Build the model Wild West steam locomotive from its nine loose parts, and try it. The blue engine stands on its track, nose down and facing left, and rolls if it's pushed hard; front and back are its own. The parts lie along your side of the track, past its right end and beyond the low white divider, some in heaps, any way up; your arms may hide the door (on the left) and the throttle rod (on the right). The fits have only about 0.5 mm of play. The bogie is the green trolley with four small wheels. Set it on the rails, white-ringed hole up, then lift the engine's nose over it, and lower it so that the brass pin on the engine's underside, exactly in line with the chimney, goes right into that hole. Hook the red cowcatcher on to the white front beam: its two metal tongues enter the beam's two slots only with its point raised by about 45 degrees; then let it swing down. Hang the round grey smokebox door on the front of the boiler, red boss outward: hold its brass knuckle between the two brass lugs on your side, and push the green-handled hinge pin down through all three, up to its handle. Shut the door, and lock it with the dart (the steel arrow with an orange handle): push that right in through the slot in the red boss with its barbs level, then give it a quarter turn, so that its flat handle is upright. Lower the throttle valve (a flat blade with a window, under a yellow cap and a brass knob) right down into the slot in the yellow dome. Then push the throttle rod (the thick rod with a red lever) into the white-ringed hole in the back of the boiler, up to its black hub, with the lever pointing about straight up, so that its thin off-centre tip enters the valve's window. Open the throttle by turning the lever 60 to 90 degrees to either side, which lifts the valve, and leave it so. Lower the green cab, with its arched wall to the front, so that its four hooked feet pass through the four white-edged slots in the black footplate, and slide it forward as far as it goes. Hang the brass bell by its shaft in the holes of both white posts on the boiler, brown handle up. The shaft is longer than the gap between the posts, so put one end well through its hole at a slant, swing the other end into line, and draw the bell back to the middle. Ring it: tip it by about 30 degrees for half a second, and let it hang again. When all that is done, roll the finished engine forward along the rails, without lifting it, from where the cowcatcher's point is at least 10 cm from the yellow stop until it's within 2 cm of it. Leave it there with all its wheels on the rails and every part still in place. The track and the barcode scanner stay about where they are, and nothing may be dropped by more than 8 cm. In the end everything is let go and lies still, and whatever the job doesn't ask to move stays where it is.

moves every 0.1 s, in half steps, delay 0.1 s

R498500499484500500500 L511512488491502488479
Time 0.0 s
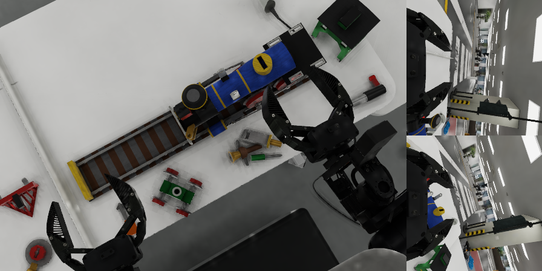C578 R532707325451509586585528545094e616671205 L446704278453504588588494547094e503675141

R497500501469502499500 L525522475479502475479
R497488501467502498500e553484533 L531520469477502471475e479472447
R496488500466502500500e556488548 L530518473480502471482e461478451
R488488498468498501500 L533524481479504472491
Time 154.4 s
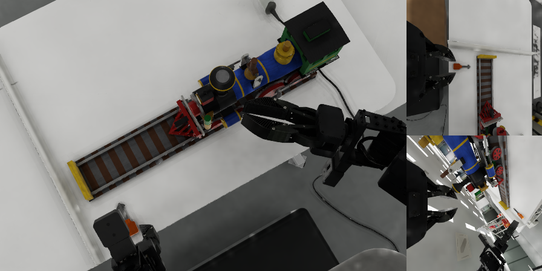C578 R517714306402492521486447416028e626656279 L463761253480592535588501547038e478682152

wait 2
L492514507512500502500
L487528511525502504500
L500528496514504503500
L507526495504502500500
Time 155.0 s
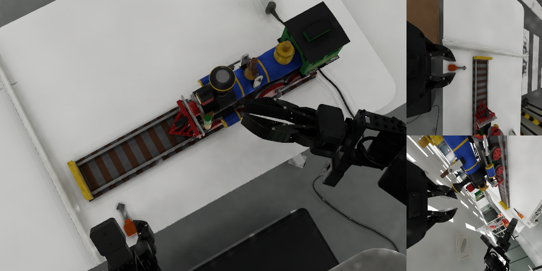C578 R517714306402492521486447416028e626656279 L461764255478587545588498547038e476680148

L500520509504500500500
L497522505503502499500
L498514508504502500500
L496512507
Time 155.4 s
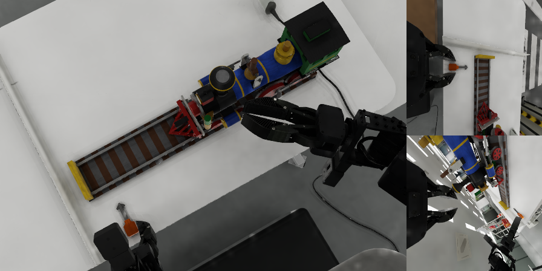C578 R517714306402492521486447416028e626656279 L460768257478585548588497547038e475680147

L501512507
L498512508
L499512511
L501508507
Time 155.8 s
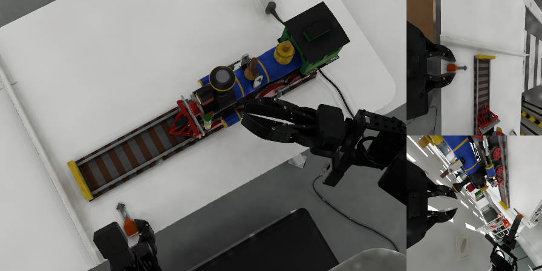C578 R517714306402492521486447416028e626656279 L460770257478585548588497547038e475680148

L502502505500500500462
L503500504500500500462
L501500503500500500471
L501500503500502500475
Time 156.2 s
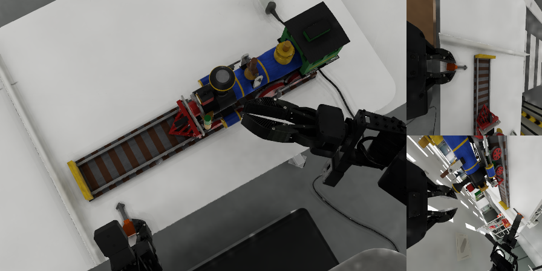C578 R517714306402492521486447416028e626656279 L460770258477585548588497547026e475681149

L501500503500502500475
L502500501500500500475
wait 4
R499514497486504501500 L501474503500504500490
R500528496470508500500 L502446505498508499490
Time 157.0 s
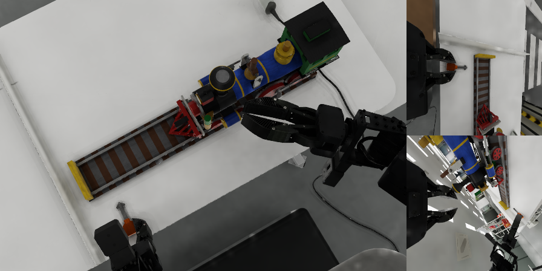C578 R517715307403493523485444419028e626656279 L461769258479585548589497545026e473680150

R497534485464508499500 L498452520501522498490
R496530486465510501500 L500472530501532498490
R500530488465510501500 L501480532498536499490
R496532486465510501500 L508478536499536497490
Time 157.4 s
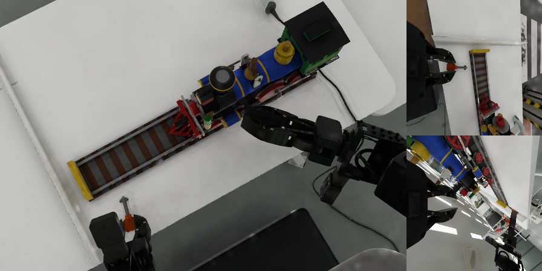C578 R517723305405501531479425438028e627656277 L462763262491586549596495526026e464679152

R495530488465510501500 L507476542500536500490
R495530488466512504500 L511476547500536500490
R495530488466512504500 L515472556502536501490
R494532485466512504500 L516470563502536501490
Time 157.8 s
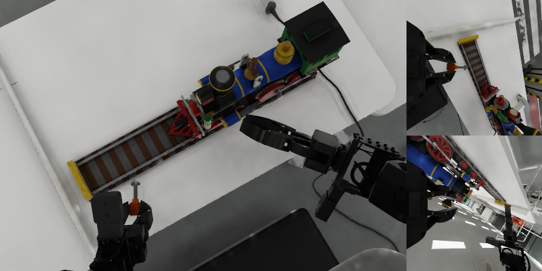C578 R518730304408509539475411461028e627658275 L465758270505587550600494500026e452677162

R497528489470512504500 L521470566502534501490
R495526488472512505500 L520470568502532501490
R496518491479508505500 L517476552502524501490
R494518490479508505500 L514476553504522502490
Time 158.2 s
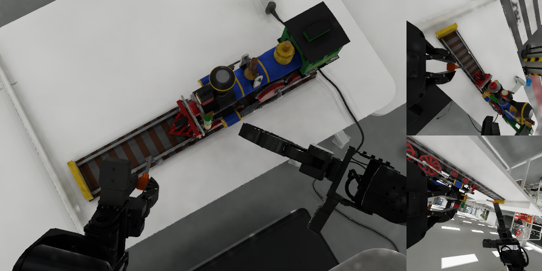C578 R518736302412515544475405481028e627660274 L469753283515586549598495478026e444675176

R497524494475512505500 L523476558503528499490
R494516490479510505500 L517476552503524499490
R494520490478512506500 L513476551504526502490
R496528491470516509500 L521478553502532501490
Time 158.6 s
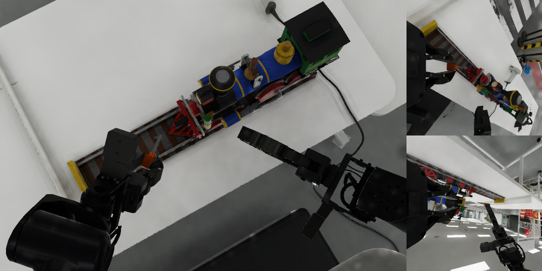C578 R518741302416520550477403500028e626661272 L474749292525585545592494460026e439671187

R495532488470516509500 L517476552504536500490
R498530492470518509500 L512480545506536501490
R498532492470520509500 L504490530504536502490
R498530492472520510500 L503494524504536500490
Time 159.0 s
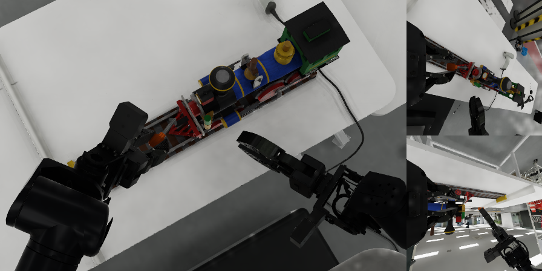C578 R518748300422527556484404525028e625664269 L478745301537584540577495437026e435665198

R495518493483510507500 L499496515504520500490
R498516495485510506500 L498500508502516501490
R499520497483514507500 L504498509503522499490
R497520494483512507500 L500496513503520499490
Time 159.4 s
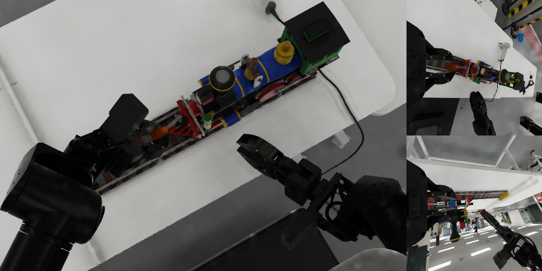C578 R518752299426532559492408539028e624667266 L478744304544583535566497425026e433661202

R497510496491506504500 L501498507502512501490
R499508497494506503500 L501498507502510501490
R497512496489508503500 L505496507501514498490
R496514495486508504500 L501496510503514499490
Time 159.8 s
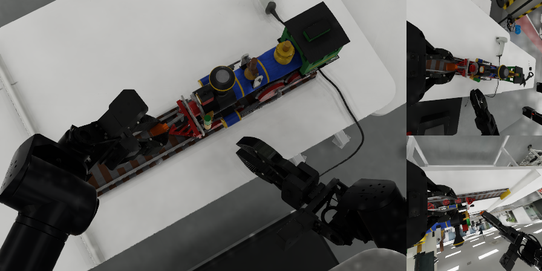C578 R518755298428534560496411546028e623668264 L479744305548582532558498419026e433659206

R497514496488508505500 L500496509502514501490
R499514497488508505500e498510483 L502496505502514501490
R499508497494504503500 L502496505502508501490
hold
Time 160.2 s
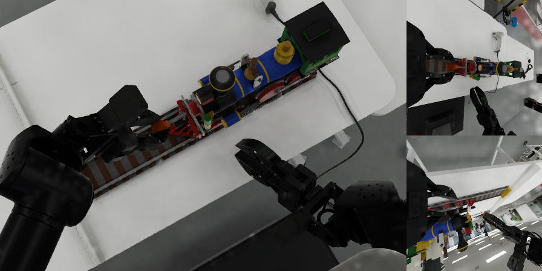C578 R518757298430537561501415552028e623669263 L478744307549582529551499414026e434658208

hold
hold
hold
hold
hold
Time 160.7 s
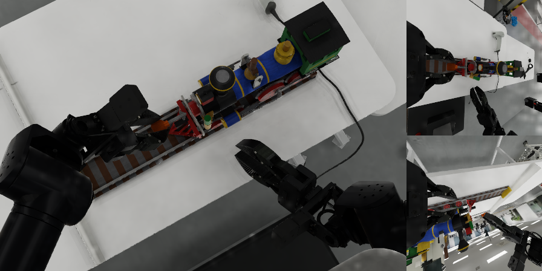C578 R518757298430537561501415553028e623670262 L479744307550582529551499414026e434658209

hold
L504502505499500497490
L510504507
L508504507
L506504506
L506504506
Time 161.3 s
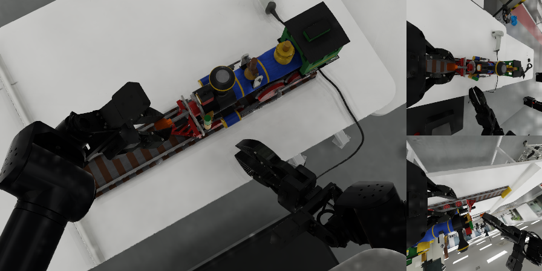C578 R518757298430537561501415552028e623670262 L480744308551581528551498414026e435659210

L506502506
L504502505
L504502505
L508500507
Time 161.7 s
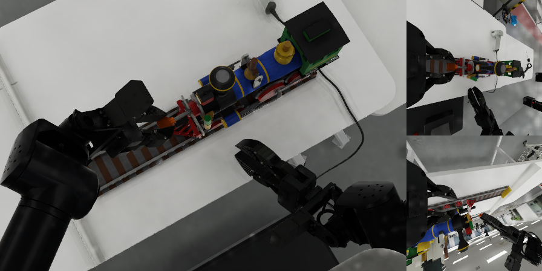C578 R518757298430537561501415552028e623670262 L482745309551581528551498414026e436659211

L510500507
L511498508
L510498507
L510498507
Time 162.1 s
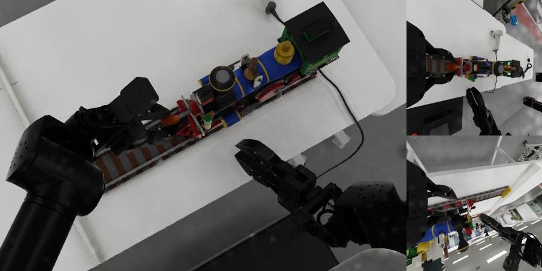C578 R518757298430537561501415552028e623670262 L484744310551581528551498414026e437659212

L510500507
L510500507
L510500507
L511500508
